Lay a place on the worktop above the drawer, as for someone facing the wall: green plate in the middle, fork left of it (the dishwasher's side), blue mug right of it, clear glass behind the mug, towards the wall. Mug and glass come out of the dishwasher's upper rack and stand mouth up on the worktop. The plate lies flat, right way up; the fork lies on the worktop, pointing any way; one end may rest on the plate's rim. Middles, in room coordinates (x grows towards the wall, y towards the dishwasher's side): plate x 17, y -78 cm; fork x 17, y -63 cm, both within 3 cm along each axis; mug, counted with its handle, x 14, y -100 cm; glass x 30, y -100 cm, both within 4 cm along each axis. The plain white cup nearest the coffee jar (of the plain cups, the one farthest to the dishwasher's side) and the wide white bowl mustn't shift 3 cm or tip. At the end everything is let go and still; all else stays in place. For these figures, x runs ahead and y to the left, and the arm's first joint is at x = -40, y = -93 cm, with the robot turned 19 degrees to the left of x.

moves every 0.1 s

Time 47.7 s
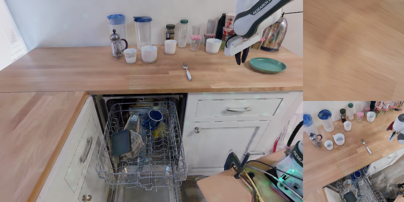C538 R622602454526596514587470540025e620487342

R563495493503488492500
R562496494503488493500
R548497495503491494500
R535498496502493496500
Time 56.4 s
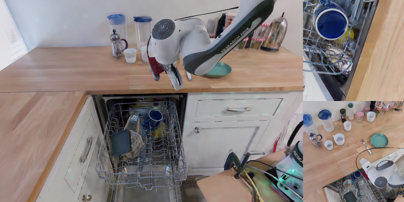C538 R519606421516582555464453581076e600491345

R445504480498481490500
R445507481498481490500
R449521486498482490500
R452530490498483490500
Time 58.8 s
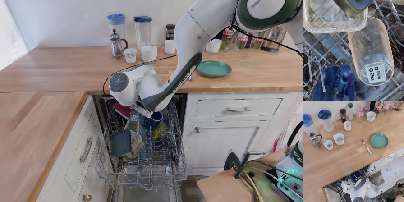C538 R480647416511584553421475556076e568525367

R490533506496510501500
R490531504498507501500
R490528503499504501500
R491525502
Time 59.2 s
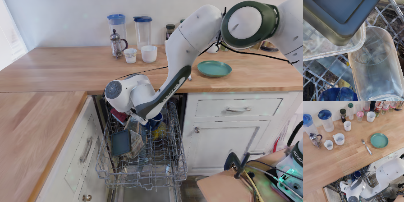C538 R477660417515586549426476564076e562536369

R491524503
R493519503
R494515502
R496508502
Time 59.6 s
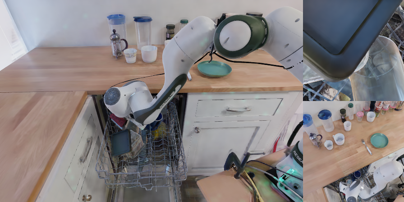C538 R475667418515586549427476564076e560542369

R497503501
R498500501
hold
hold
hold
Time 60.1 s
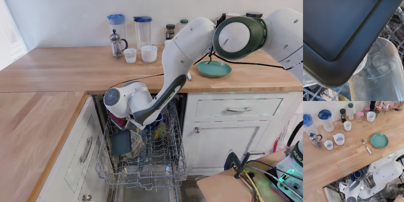C538 R474667418515586549427476564076e559543369

R500501501500500500460
R500501501499500500460
R500501500499500500460
R500501500499500500460
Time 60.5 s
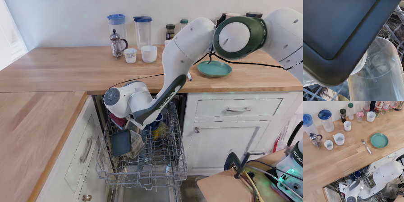C538 R474667418515586549427476564062e560542369

R500501500500500500460
R500488500
R501476500
R502457499
R504448498
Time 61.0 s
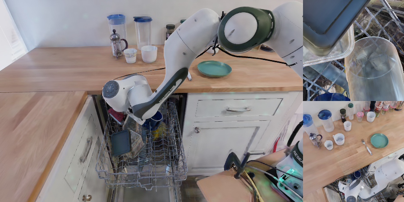C538 R474656418514586549427476564062e562537369

R504455498
R504465498
R503483499
R502492499
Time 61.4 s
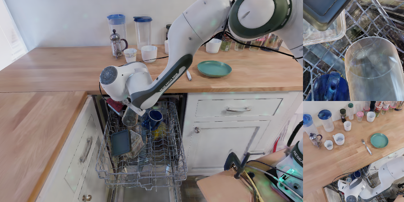C538 R474645418514586549427476564062e565529367

R502499499
R501498499
R500496500
R500497500
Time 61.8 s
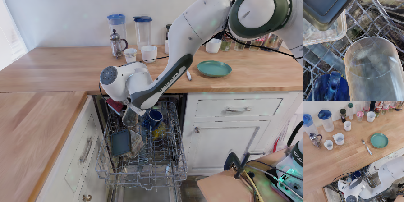C538 R474645418515586549427476564062e565529367

hold
hold
hold
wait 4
R503488498
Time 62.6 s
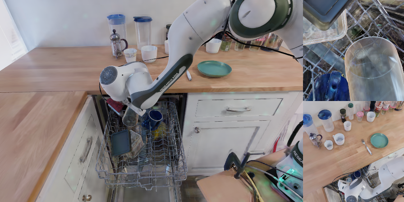C538 R475644418515586549427476564062e566527367

R505476496
R513456491495502500490
R519447488491503500490
R527443489482505501490
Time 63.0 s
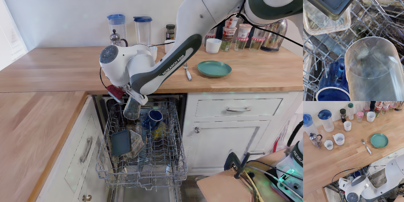C538 R480626414516590541429481568062e574516365

R531446489476508501490
R535450492472509502490
R537452496474509503490
R544462502478508505490
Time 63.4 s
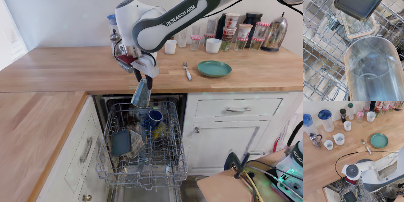C538 R494605412515599505440505580062e589504364

R551469510482508505490
R555481519487508506490
R553487523491508507490
R552491524493508507490
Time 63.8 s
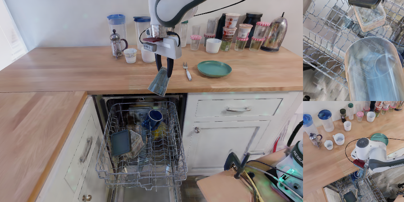C538 R517597420506599486450515585062e603495359

R554491524493508507490
R554490526493508507490
R553490526493507507490
R552490525492507507490
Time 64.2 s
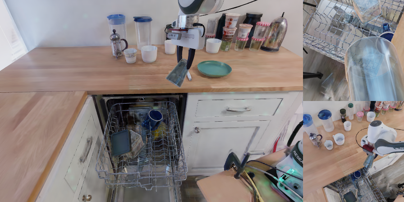C538 R540593431494597476459519589062e610491354

R552489525492508506490
R553489526493508506490
R553489527493508507490
R553490527493508507490
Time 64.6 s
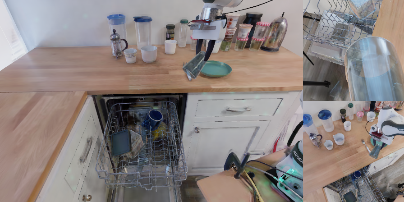C538 R564589441482593468468525592062e616491355

R553491528493508507490
R551494528495508509490
R551496528496509511490
R553500528498511512490
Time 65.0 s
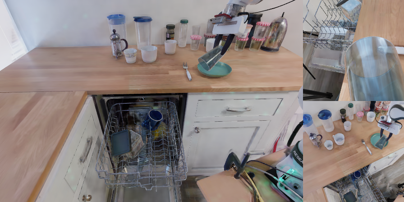C538 R586587452466588466478528594062e624493361

R552503529500511513490
R552507529503512515490
R552509528504514516490
R551513528506515518490
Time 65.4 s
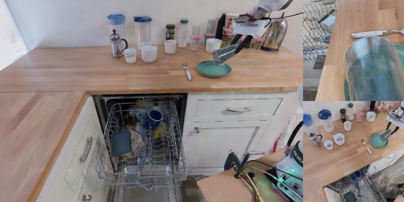C538 R609590463443579479492520598062e633497365

R550516529508515519490
R550519530510516519490
R550520529510517520490
R549519529510517520490
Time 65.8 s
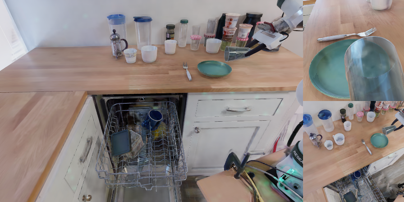C538 R631598475421561505512507599062e646503370

R550519529510516520490
R540522523508512514490
R529526516506508510490
R512525509502503504490
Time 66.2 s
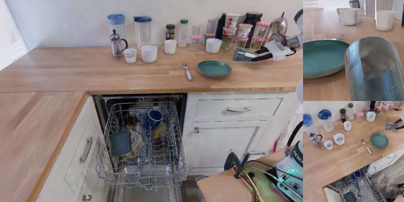C538 R646608482414545524527501596062e658513375

R505521506
R502513502
R501507501
R501503501501500500521
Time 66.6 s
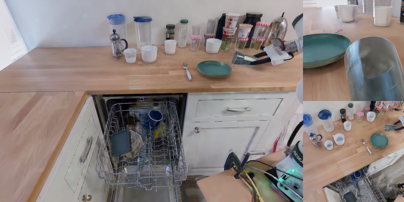C538 R647613482414544524527500596063e659516377

R501502501501500500521
R501502501498501492518
R500502501495501485500
R497500500493500474500
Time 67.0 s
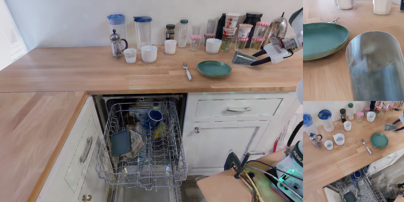C538 R647613483421558522527500596082e654512376

R497501499491500469500
R500504498491501466500
R500504498491500467500
R501504499491500467500
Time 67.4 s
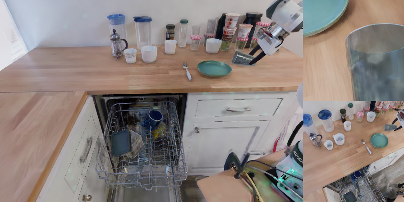C538 R646613483457590512527500596082e639503373

R501503499490501467500
R499503500491501467500
R498504500491501466500
R496504502491501466500
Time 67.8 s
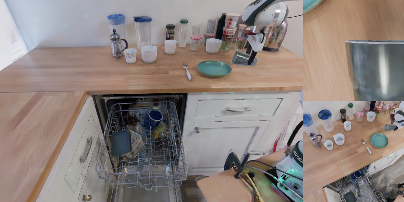C538 R644613483503600498527501596082e628503375

R496504504491500466500
R496503505493500473500
R498502504495501479500
R503501502497501490500
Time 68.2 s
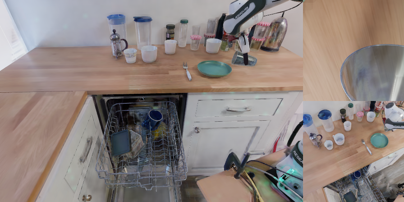C538 R642614484537592489528501596082e619507380

R503501501499500496500
R502502501500500500460
R501502500500500500460
R500502500500500500460
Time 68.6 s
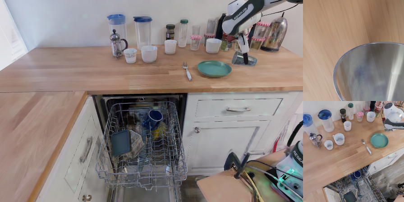C538 R643614484539591488528500596072e618508381

R500502500500500500460
R500502500500500500460
R500502500
R500502500
R500502500
R500502500
R500502500
R500502500
R500502500
R500502500
R500493503502500509490
R500484507505500518490
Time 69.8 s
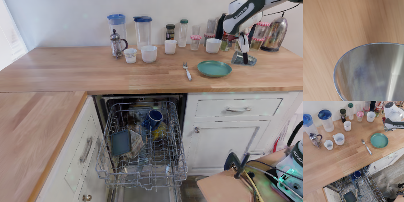C538 R642613485532594490528500596072e620507380

R502477510508501527490
R503475509509501529490
R498483511510501531490
R499487512510501530490
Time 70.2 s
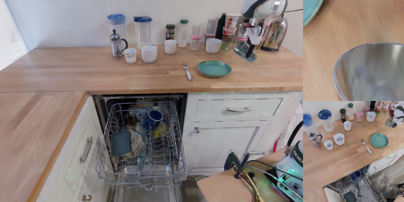C538 R643605490491600504531499595072e630503375

R499490512510501530490
R498490513510501531490
R498493514510501531490
R499494515510500531490
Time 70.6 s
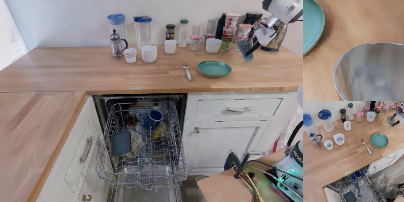C538 R643603494450585518534500594072e641506376

R499497515511501531490
R499499514511501531490
R499504510509500524490
R498506508506500517490
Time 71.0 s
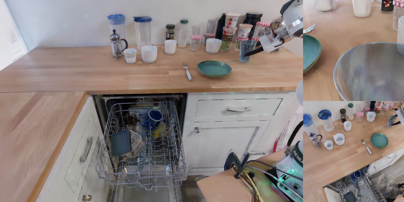C538 R644606498423557529536501593072e652514379

R496502506503500508490
R498501503
R499501501501499499514
R499501501501499499512
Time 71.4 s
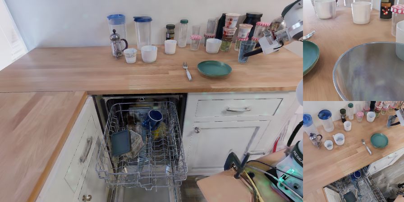C538 R643607499421553530536501593077e654517381

R500500501500500500510
R500498501
R500497501
R499498500
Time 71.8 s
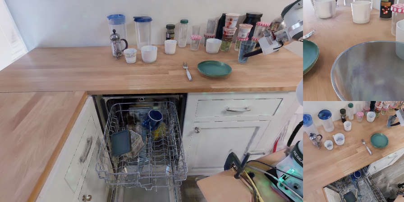C538 R643607499421553530536501593082e654517381

hold
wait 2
R510493496
R519487493
R533477488
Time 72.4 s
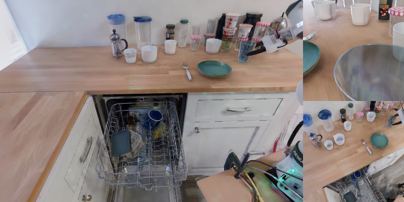C538 R649603497421553530536501593082e655515379

R538475485
R530472476496497496478
R519470468493494492478
R488474461488490486488
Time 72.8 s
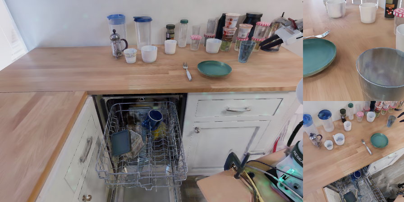C538 R659591486423560521530504595061e655509373

R467481457484487483500
R455489455482486481500
R459488457483487481500
R463488456485487482500
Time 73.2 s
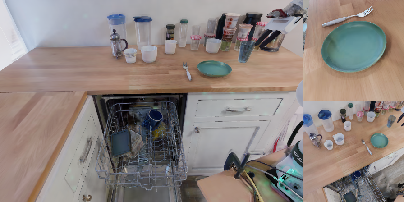C538 R641585468440580490514523596060e641499366

R460490458486487482500
R455494462489487482500
R454496463492487483500
R453500466495487486500
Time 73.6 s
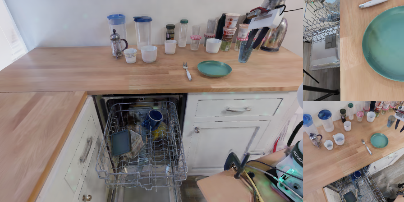C538 R622581452465588467501535594060e630493359

R451503468497487487500
R449508474500487488500
R447511477503487489500
R447513479505488491500
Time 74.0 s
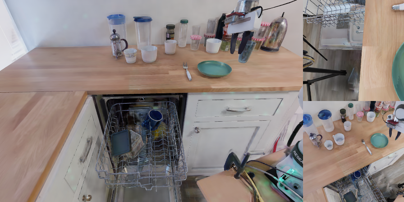C538 R599584441486592463488536593060e621490352

R448514479506488492500
R447514481506487492500
R447514481506487492500
R446514482506487492500
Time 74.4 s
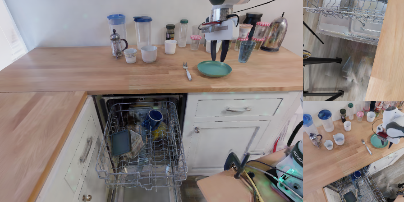C538 R576590433503595469473531591060e615488348

R447514482506488493500
R446514483506488492500
R446515483506487492500
R445514484506487492500
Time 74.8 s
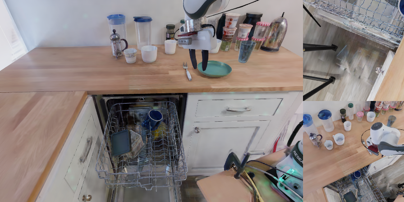C538 R553595425519596479459527587060e609490350

R444513484505487493500
R445513485505487493500
R445513484506488492500
R445516485508487493500
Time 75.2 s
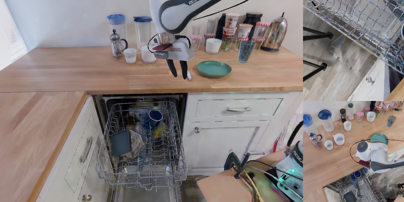C538 R530601417531595491445526579060e600496358

R444518486508486493500
R447527492511484495500
R449533496513482496500
R455542501516481498500
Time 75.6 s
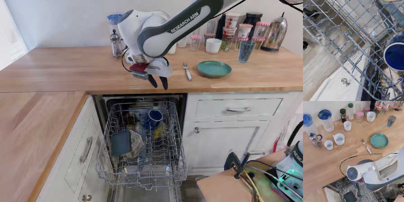C538 R508613413538591515428519567060e587506365

R458545504517480500500
R462549508518480502500
R465549508518480502500
R472538507514484502500
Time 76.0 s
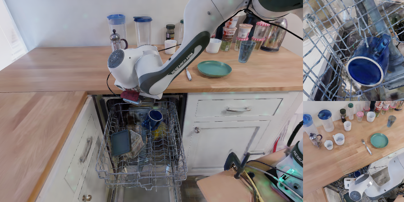C538 R494633415528584546411505546060e576515366

R478527505510489502500
R489509506505495501500
R495502502502498501500
R498499499
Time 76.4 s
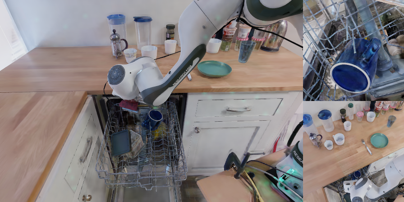C538 R490638417524581553408501539060e572519366

R498499500
hold
hold
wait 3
R496510497501507505482
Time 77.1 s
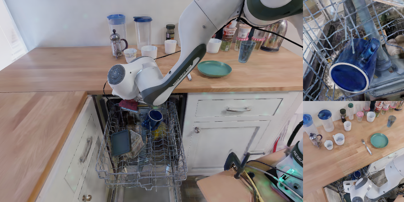C538 R489638416523581553409499541056e572519366

R491520494502514509482
R489530492502517511491
R490531494502518511500
R494528497501516510500
